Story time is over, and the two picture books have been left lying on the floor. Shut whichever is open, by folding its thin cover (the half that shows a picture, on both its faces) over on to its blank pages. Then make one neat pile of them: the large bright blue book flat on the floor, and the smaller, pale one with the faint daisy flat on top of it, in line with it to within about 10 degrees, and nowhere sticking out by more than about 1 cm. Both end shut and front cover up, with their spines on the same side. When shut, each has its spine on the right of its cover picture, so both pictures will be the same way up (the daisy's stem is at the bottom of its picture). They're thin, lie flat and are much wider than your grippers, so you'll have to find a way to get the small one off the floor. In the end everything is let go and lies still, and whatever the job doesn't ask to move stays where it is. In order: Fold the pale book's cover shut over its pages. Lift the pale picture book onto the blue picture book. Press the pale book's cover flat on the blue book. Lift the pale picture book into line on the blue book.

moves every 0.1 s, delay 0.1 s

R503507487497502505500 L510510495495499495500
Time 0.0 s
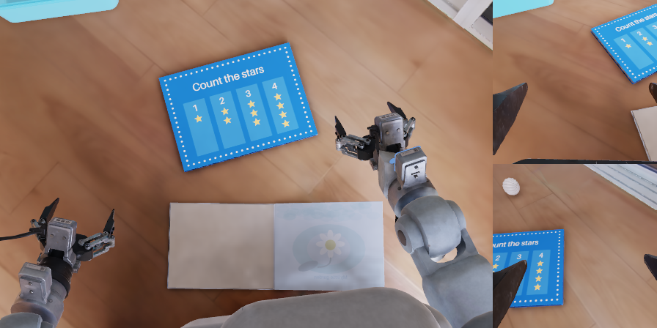C580 R551800333477557579596502527102e603744189 L425801289516559579598502479102e426718148

R507515475495503510500 L520520490490499491500
R508515476495503508500 L520518492492500492500
R510516476494504508500 L519518492492499491500
R508516472494504511500 L523522489489498489500
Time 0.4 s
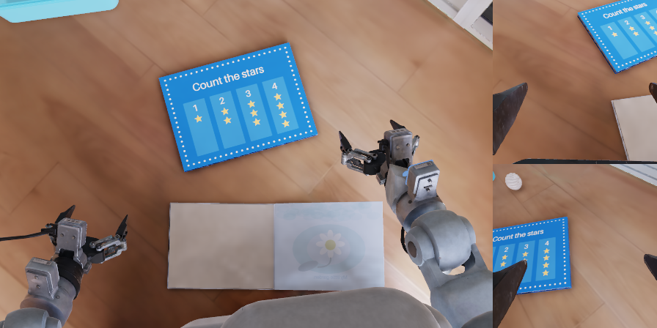C580 R553805324473560575596517522102e603740183 L433809285523565572597486482102e426720150

R509516475495503508500e505486485 L519518491491499492500
R509517475495503508495e505486486 L519518492492499492495
R509517472494504510495 L522522490490499490495
R509517474494503508500 L520519491491499491500
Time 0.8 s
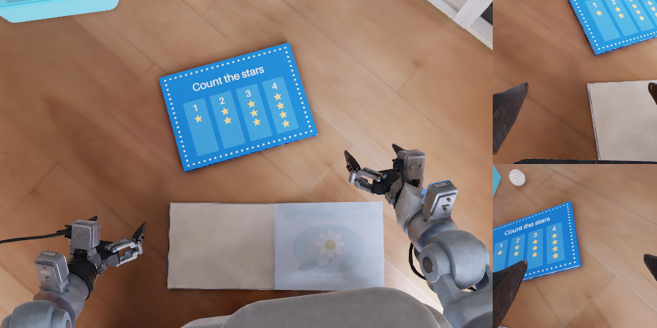C580 R556811313467562572594532515099e604735177 L442817281532571563594470486098e425724153

R509516475495503508500 L519518491491499491500
R510517472494504510500 L523522489490499490500e490507512
R509518475494504508500 L519519491492499492500e487504512
R509517476494503508495 L518521490491499492500
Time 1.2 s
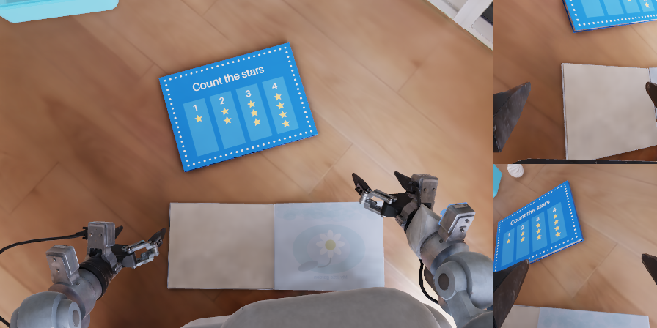C580 R559818303463563568589544508099e603730172 L451824278540573555590457492097e424727157

R508517473494504511495 L522523488489499490500
R509517476495503508495 L518519491491499492500e489506515
R507521478496503506500 L518519492491499492500e484504517
R505522479496502505500 L519521489490500491500
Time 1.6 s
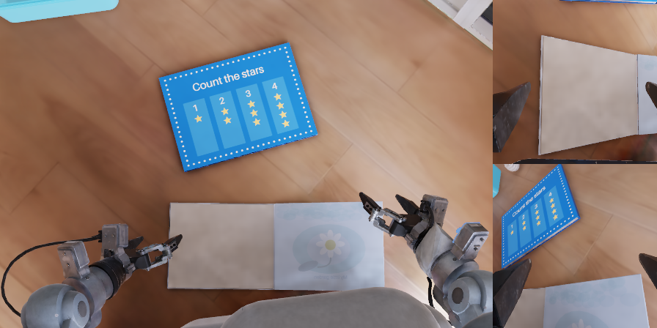C580 R561823295457562566583556502094e603728169 L459832274549574546583444500097e421731162

R505524478496502504500e502497499 L519520489491499492500
R503520484498501502500 L514516493493499494494
R500519488 L512513494494499495494e483500516
R499516492 L508510496496499496500e477495517
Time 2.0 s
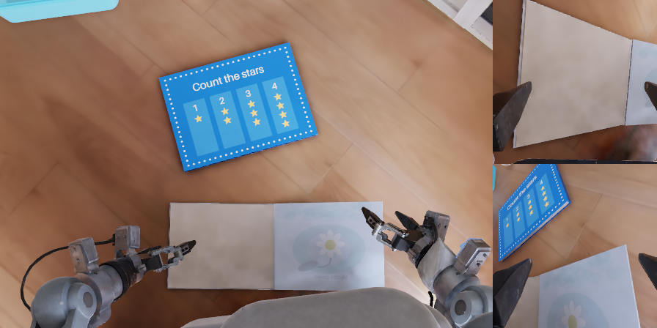C580 R563832288456563564581558498094e603727169 L466838272557572539576436508092e419733167

R499512494 L506510493496501497500
R499510495 L507508495497500497500
R499509496 L505506498498500498500e487497511
R499507497 L505505497498500498500e482494513
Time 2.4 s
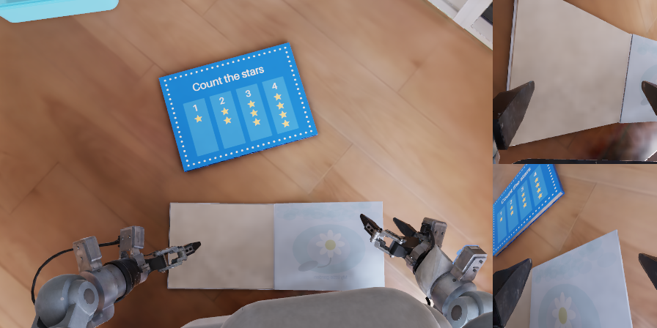C580 R563836286456563564581558498094e602728169 L469841270560571536573433511092e413733171

R498507497 L503506496498501499500
R498507497 L504505496498500499500
R499506497e504501503 L504504498498499498500e488496512
R500504498e505500502 L503503499e487495511
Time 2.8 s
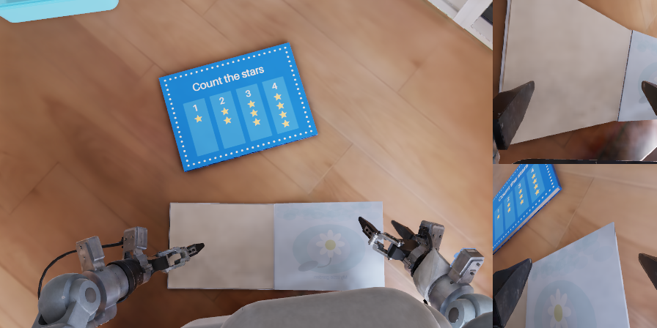C580 R562838285456563564581558498094e602729170 L470842269562570535571431513092e409732174

R500502499 L499503498
hold
hold
hold
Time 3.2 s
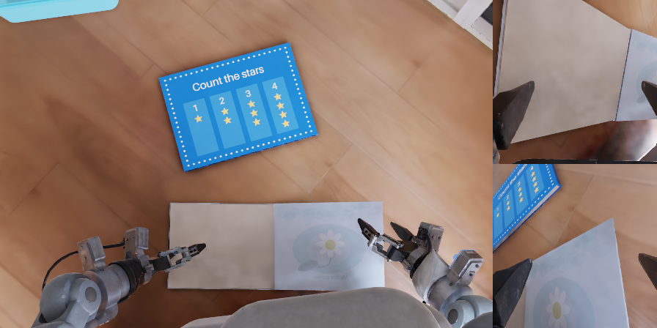C580 R562838284456563564581558498094e603729171 L470843269562571534571431513092e407732177

R499508501 L504514499
R498516501 L508528499
R492515500 L507522498e501509513
R487510499 L501511499e492500512
R482504500 L498506500
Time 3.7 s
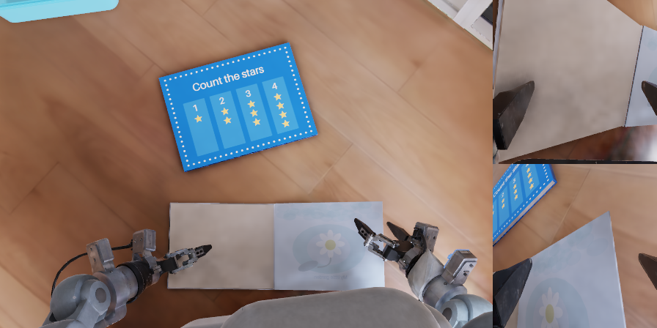C580 R560843285456563564581558498094e602732172 L472850269562571535571431513092e408734180

R480502500 L501505499
R482492501e502498499 L501504499
R486482502e507492496 L501504500e494499508
R486472502 L500503500e492497510
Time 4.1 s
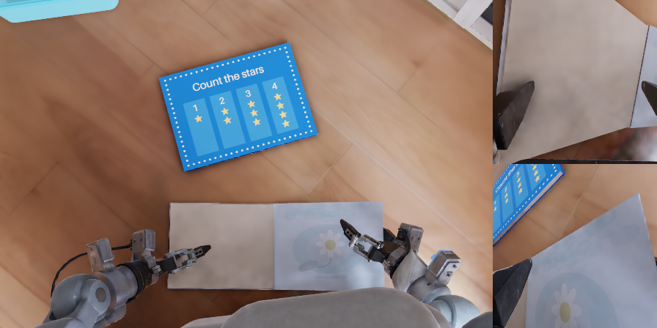C580 R554841285457563564582558498094e600731171 L473851269562570535571431513092e407734182

R483466501 L498503498
R482465502 L498503498
R481465502501500505500 L498503498
R479465502501500508500 L498503498
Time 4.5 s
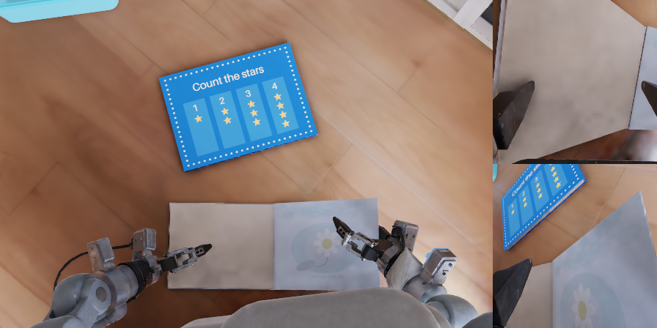C580 R547829285455563564580560498094e602727168 L473851269562570535571431512091e405733184

R480466502500499508500e508490496 L498503498e493497507
R487478501500499504500e509493499 L498503498e492496508
R485480501501499505500 L498503497
R477476500500499508500 L498503498
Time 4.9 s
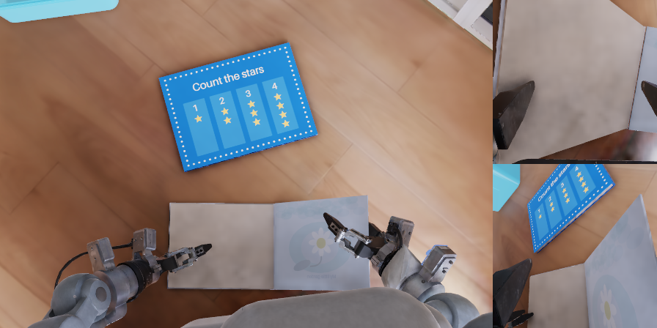C580 R541819285450559564575567498094e603724166 L473851270562570535571431512091e403733185

R473471501500499509500 L498503498
R482481501500499506500 L498502498
R480484501499498505500 L498503498
R473481501499498507500 L498503498e495497506
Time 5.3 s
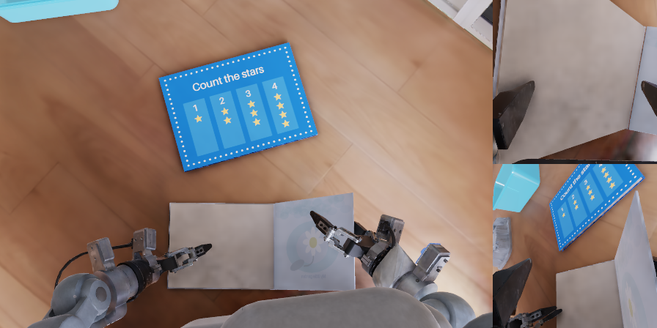C580 R533812284443555561568573498094e603723165 L473851270562570535571431512091e403732186

R467475503499498508500 L498502498e494497506
R480485502499498505500e504502504 L498503497
R478490503499497502500e505507509 L498503498
R470494502497495501500 L498502498
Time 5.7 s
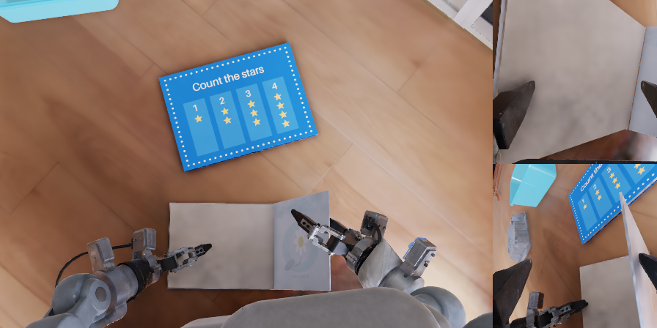C580 R523806285438553558564577498094e602726167 L473851270562570535571431513091e402732187

R461489502496493503500 L498502498
R462493503496493502500 L498503498
R462499503496493501500 L498503498
R462501503495493501500e506523529 L498502498e496498505
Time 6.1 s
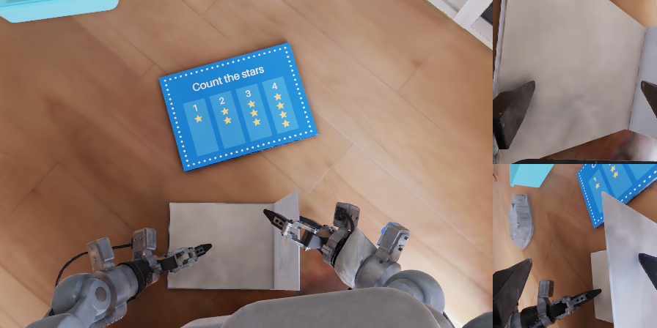C580 R508805284432555548562578499094e601733173 L473851270562570535571431513091e401732187

R477501503497496501500e516514526 L498502498e495497505
R478506501498495500500 L495499498
R471513499495494499500 L492495498
R465513501495493500500e498524534 L492491499
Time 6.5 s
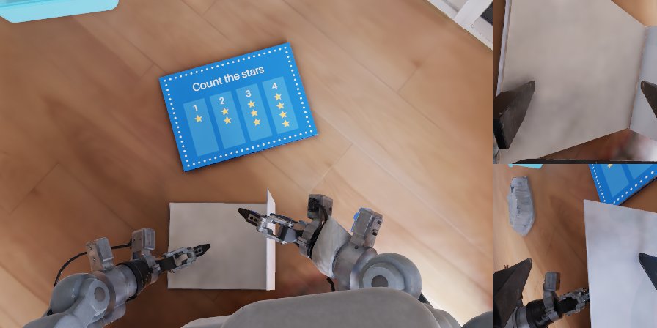C580 R497808284429558539563578498094e602740183 L470851269561571534572432513091e399730188

R479507502497496501500e512513531 L498491501
R482513500498496499500 L491490504501502500500
R475520499496495498500 L483489504501504501500
R469522499495494498500e492519535 L477487507501505502500
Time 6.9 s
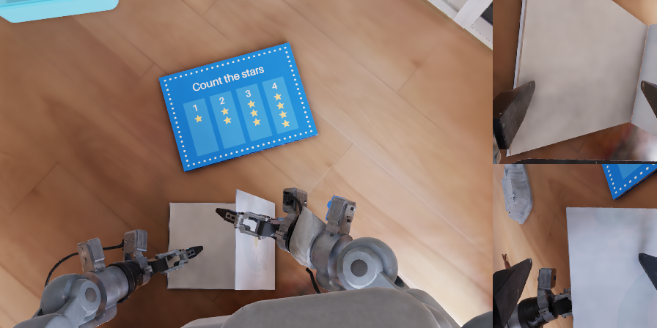C580 R487813284427560532563578498094e601746193 L465849268561572532573433511091e396727189

R482514501497496499500e507510532 L488490506501503501500
R487518500498496498500 L486490507502503501500
R483527499496495498500 L481489505501505501500
R477531498495494498500e492513535 L472488507501506503500e484481514
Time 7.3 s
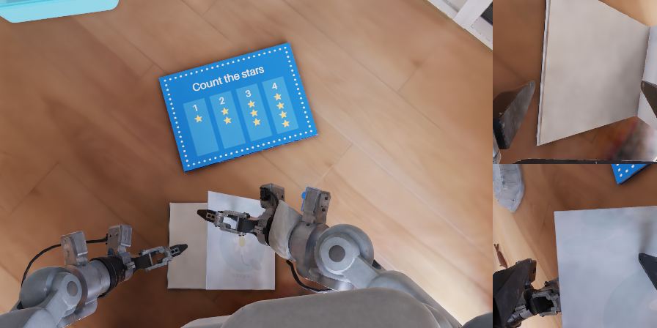C580 R480819284426563525565576499094e599751203 L459846269561573530575434507091e392723191

R488520500497497498500e504507532 L483491507502503502500e488487511
R493523500498496497500 L485492505501504501500
R490530498496495497500 L482490503501505501500
R487535499494494498500e491508535 L470488509502505503500
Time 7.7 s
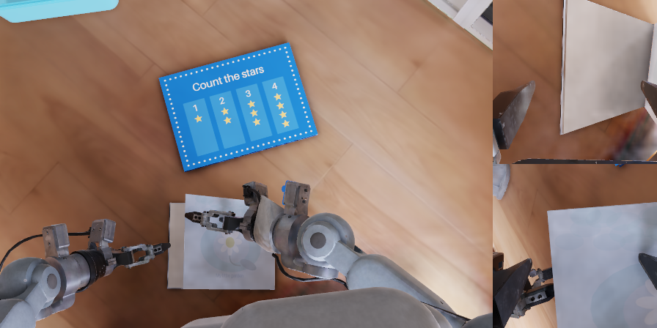C580 R474831284427567516568574499094e597755216 L448842271560575527578437501091e387717195

R492522499496497499500e502503532 L483492505501503501500
R500525501498496497500 L496496503
R499532497496494497500 L503498500
R498538499494494497500 L503499500e497497506
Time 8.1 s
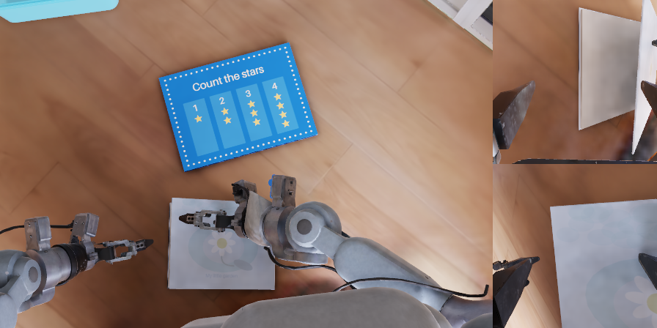C580 R471841283428569507569572499094e595757227 L443840273560576526579439498091e385713197

R500525500496497498500e499500530 L503499500e497496507
R502513500e508496526
R503508499500498499500
R501507498
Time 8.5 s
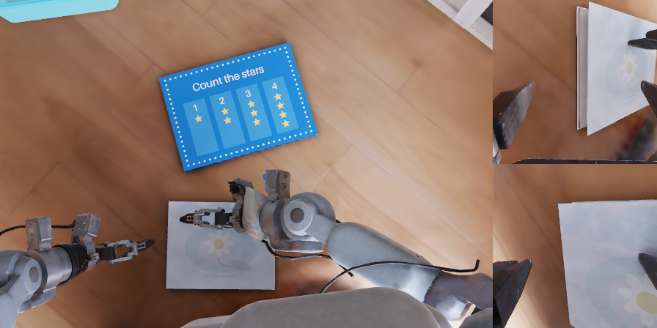C580 R471848283429571503571571499094e593757235 L444840272560576526579438498091e385713198

R500506500499499500500
R500506499e503497516
R500505500499499500500e504496519
R502505500
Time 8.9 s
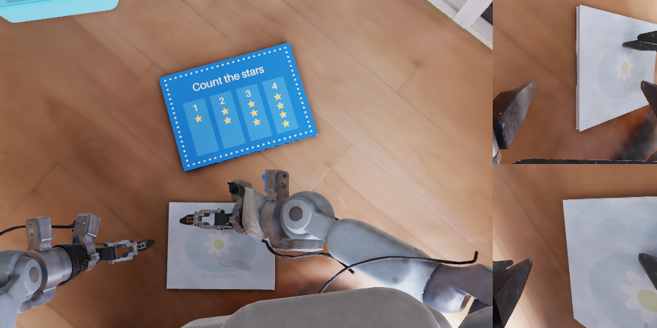C580 R471850283429570501570571498094e594756239 L444840272560576526579438498091e384712198

R502503500 Le498497505
R505495499 Le497496505
R507487499
R516480498
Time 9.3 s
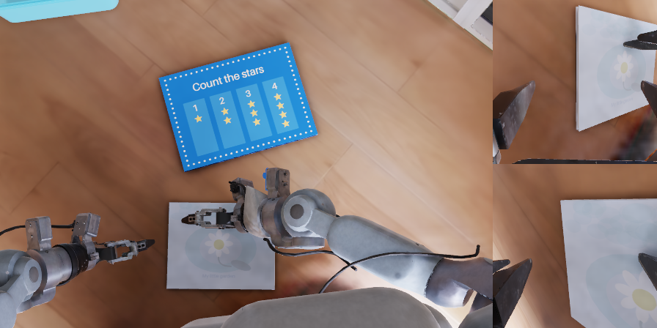C580 R473849283430572500572570498094e597754241 L444840272560576526579438498091e384712199

R523477497e531486502
R525482497e531485505
R524490495502500494500
R525496491503501488500
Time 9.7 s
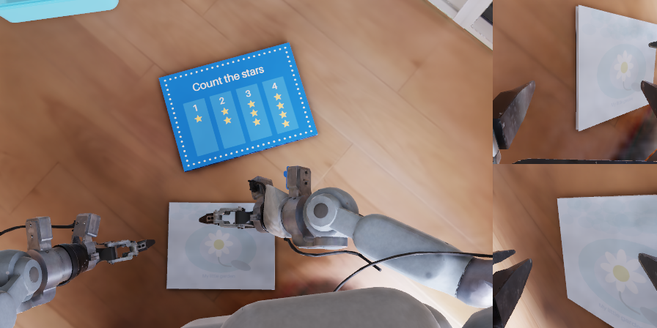C580 R484843283433574502574567499094e607750240 L444840272560576526578438498091e384712199

R527500486503502486500 L505501501
R527504485503502486500 L512503502
R525505486503502487500 L523505502
R520504488503501489500 L526505501
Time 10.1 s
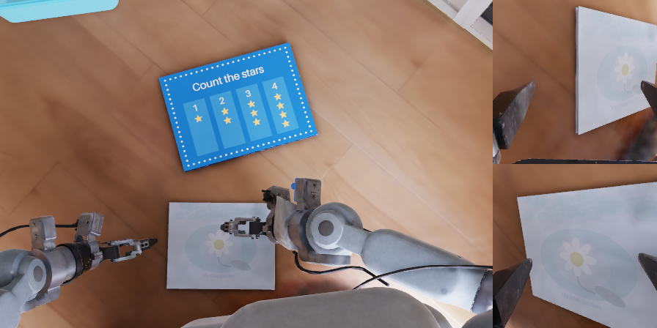C580 R497846278451587508587549499094e611748237 L448842273559576526579439498091e385714199

R516503490502501492500 L524504501e504509504
R508501494501501496500 L514502501e501504505
R508501495501500496500 L511501501
R509501496501500495500 L511502501
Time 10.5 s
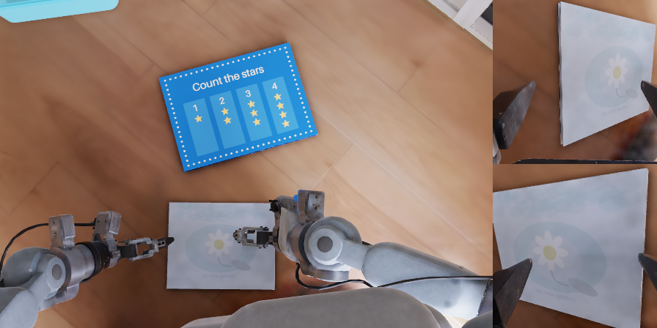C580 R502847276459591511591541499094e612748234 L453843274560576526579439498091e386717200

R508502495501501495500 L514502501
R506501496501501496500 L511501501
R504501496 L509501500
R504500497501500498500 L509501500
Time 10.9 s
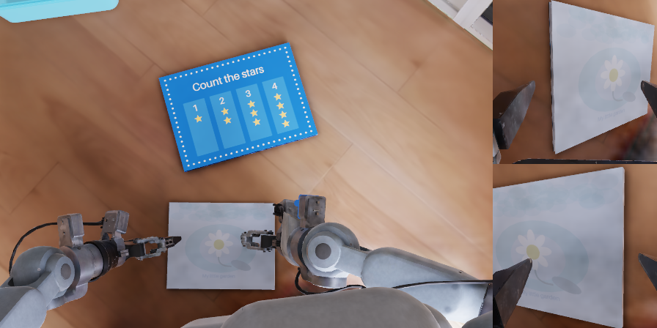C580 R506848275465593512593536498094e612748234 L457844274560576526579438498091e387719200

R506501497501500497500 L510501500
R505501496501500497500 L509501500
R502500498 L506501500
R499499498 L504500499e498499505
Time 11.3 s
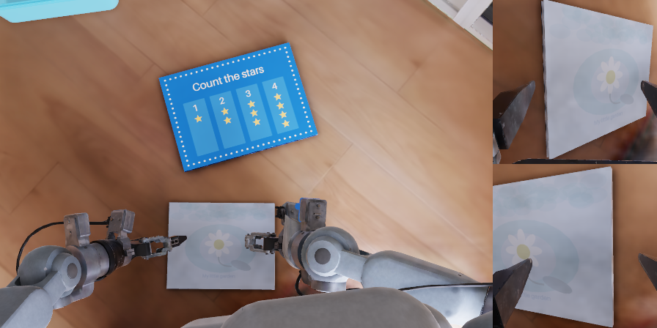C580 R508849274469594514595532498094e612748233 L460845275560576526579438498091e388720200

L502500499e498498505
hold
hold
hold
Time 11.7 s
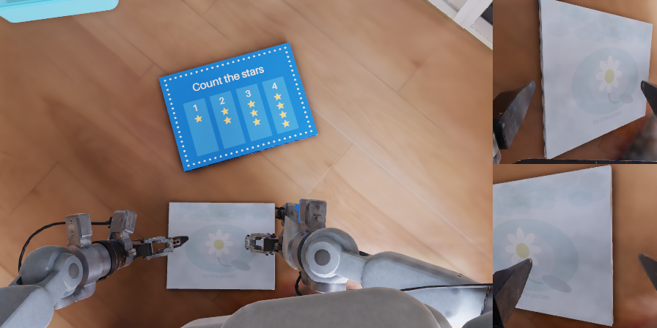C580 R508848274468594514595532498094e612748233 L460845274560576526579438498091e388721201

R495507499 L504507499
R493513498 L507512498
R493515497 L507514496
R498510500 L502509498
R499508501 L500508499
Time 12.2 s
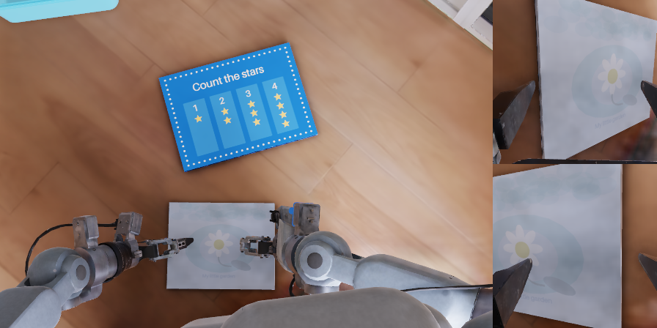C580 R505852272468594513595532498094e609750233 L463849274560576526579438498091e390724202

R500509502 L501508500
R500509501 L502508499
R500507501 L501506500
R500505502 L499504500
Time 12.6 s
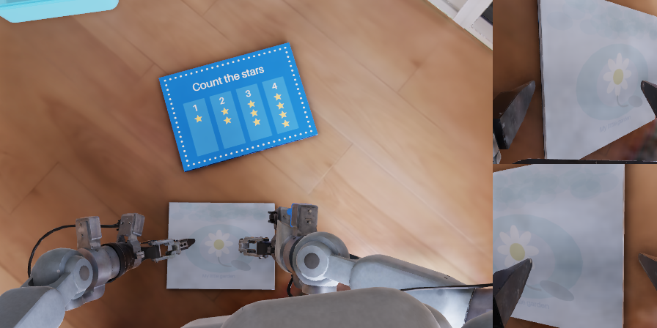C580 R505855273468594514595532498094e608751233 L463852274560576526579438498091e391725202

R500503502 L499504500
R501503502 L500504500
R501504501 L500504500
R501504501 L500503499
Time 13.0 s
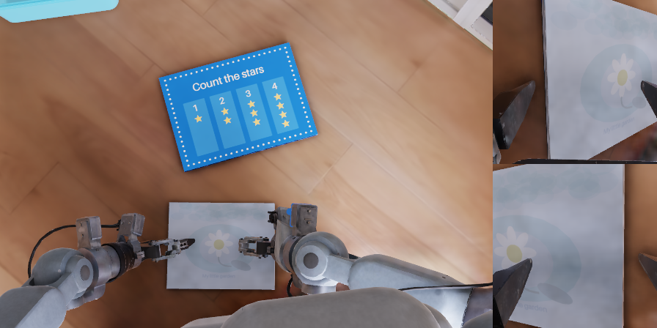C580 R505856273468594514595532498094e607751233 L463853274560576526579438498091e392726202

R501504501 L500504499
R500504501 L500504499
R500504502 L500504500
R501504501 L499503500
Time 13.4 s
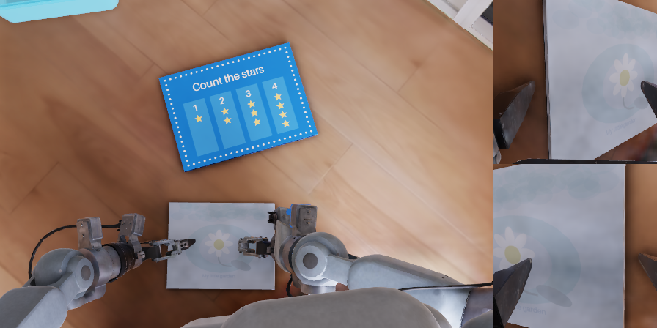C580 R504857273468594514594533498094e607751233 L463853274561575526578438498091e392727202

R503504500 L499503498
R504504499 L499503498
R504504499 L499503498
R504504499 L499502497
R504504499 L498502497
R504504499 L498503497
R504504499 L499502497
R504504499 L499502497
R504504499 L498502497
R504504499 L499502497
R504504499 L499502497
R504504499 L499502497
R500501499 L503501497
R496499499 L507499496
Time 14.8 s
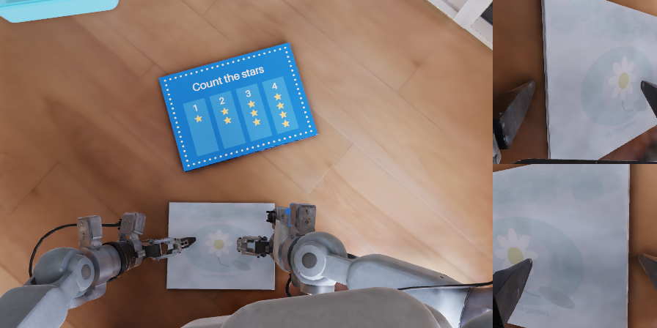C580 R504857273468594514594533498094e606751233 L464853275560575526578438498091e393727203

R494500499 L508499496
R493500500 L509499497
R495501502 L508499499
R496501502 L508499498
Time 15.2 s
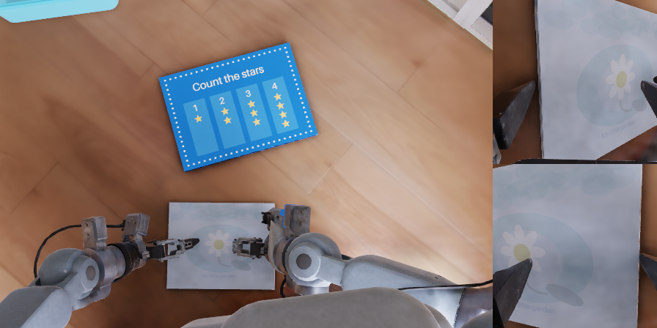C580 R501857272468594514595532498094e605752233 L466854274560576526579439498091e393728202

R496501502 L508499498
R494500501 L510499498
R492499501 L512499498
R490499501 L513499497
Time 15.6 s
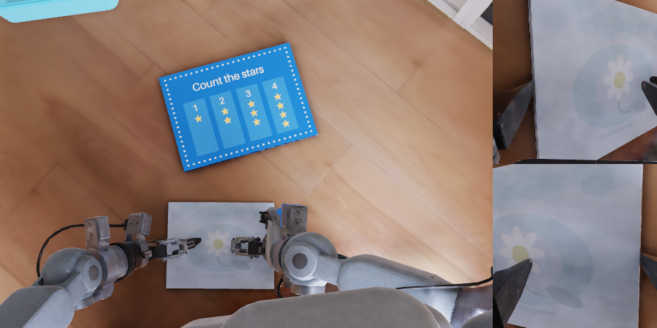C580 R501857273470594514595531498094e603753233 L466854275559577526580440498092e393728202

R490497500 L513497496
R491496499 L512496495
R491492499 L512492495
R491488499 L512488495
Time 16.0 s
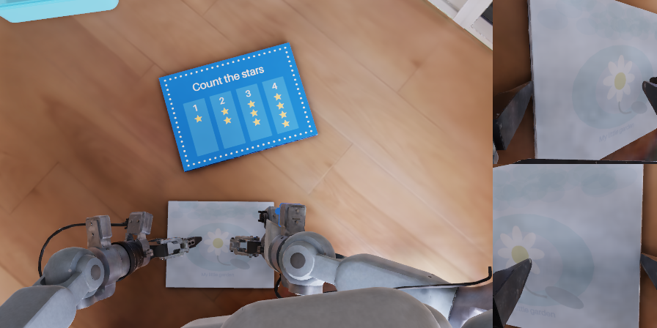C580 R501857273471595514595530498095e603753233 L466854274558577526580440498093e393727202

R490485499 L511484498
R491484500 L512483500
R491484500 L512483500
R491484500 L512483499
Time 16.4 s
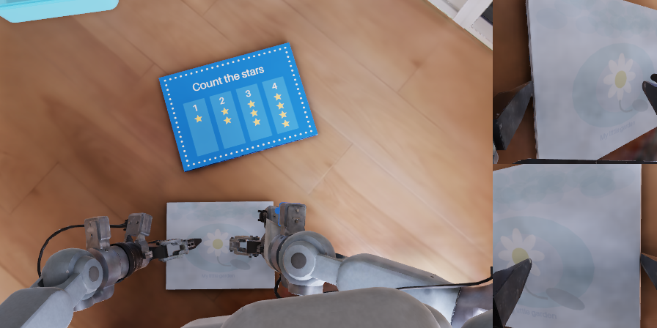C580 R501853273471595514595530498095e604753233 L466850274558577526580441498093e391725201

R491488499 L512487499
R491493499 L512492499
R491495499 L512494499
R491495499 L512494499
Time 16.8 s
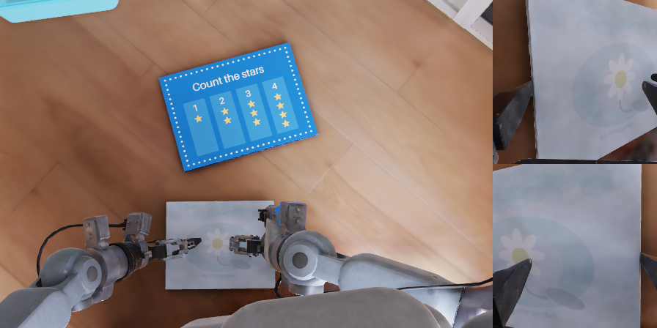C580 R501851273471595514595530498095e605752234 L466848274558577526580441498093e391724201

R491495499 L512494499
R491495499 L512494499
R491495499 L511494499
R491495499 L511494499
R491495500 L511494499
R491495499 L511494499
R491495499 L511494499
R491495499 L511494499
R491495499 L511494499
R492495502 L512494502
R492496505 L512494504
R493496510500498503500 L513494508501499497500
R493495513500498503500 L513495511501498497500
R493495517500498503500 L513495514500498497500
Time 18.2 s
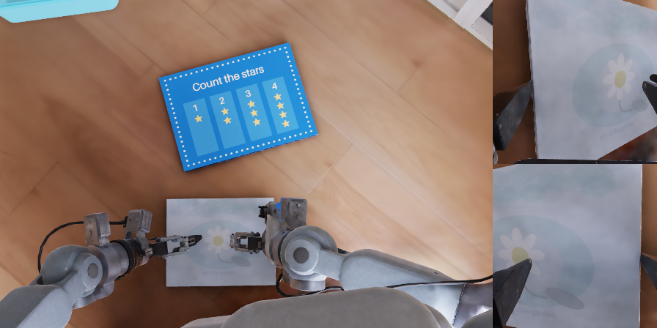C580 R502851276470595513595530499095e605752235 L467848276557577527580440499093e391725202

R493495519501498504500 L513495517500498497500
R494495523501498504500 L513495521501498497500
R494495524500498504500 L514495522501498497500
R494494527501498505500 L514495524501497498500
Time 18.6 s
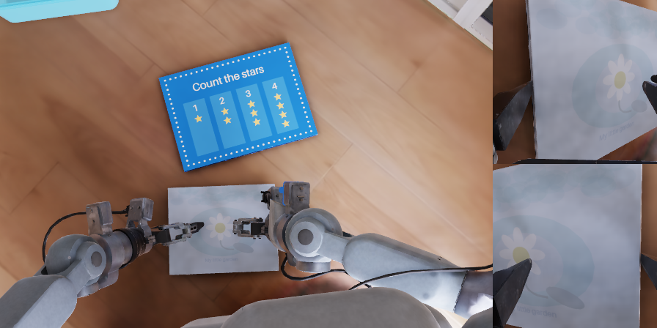C580 R502851285468594513595532502095e605751240 L468848284557577529580440502093e393728204

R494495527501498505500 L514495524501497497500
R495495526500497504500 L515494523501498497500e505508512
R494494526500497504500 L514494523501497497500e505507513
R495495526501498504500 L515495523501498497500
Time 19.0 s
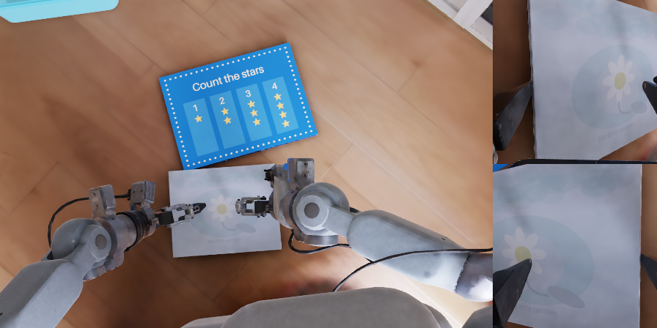C580 R503851296465593513594534506095e605750245 L468848294555577533580441505093e396732207

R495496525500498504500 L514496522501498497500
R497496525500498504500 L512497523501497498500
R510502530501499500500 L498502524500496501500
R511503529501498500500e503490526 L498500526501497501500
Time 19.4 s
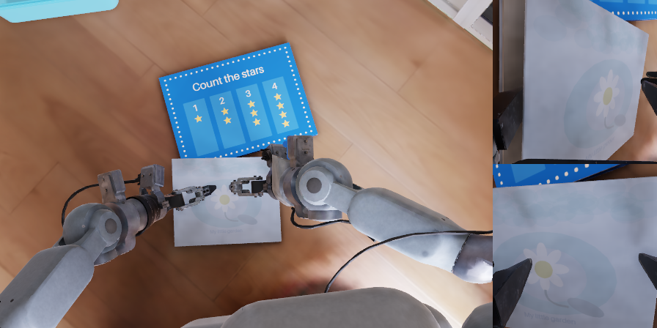C580 R500849305459590511591540510094e604749252 L474846302556575535578438507092e399736211

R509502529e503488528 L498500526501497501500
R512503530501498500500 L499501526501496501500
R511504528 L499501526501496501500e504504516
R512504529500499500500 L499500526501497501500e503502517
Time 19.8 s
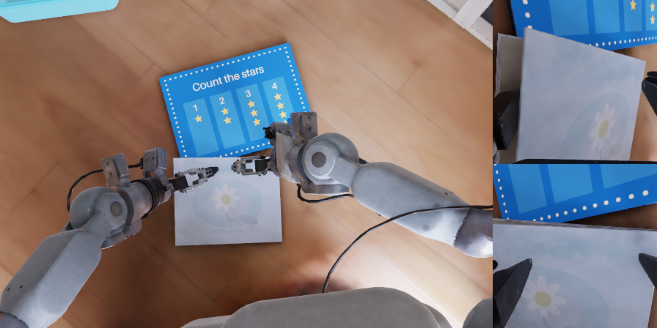C580 R501848315456589511590542513094e604745261 L476846312555574539577437510092e402739216

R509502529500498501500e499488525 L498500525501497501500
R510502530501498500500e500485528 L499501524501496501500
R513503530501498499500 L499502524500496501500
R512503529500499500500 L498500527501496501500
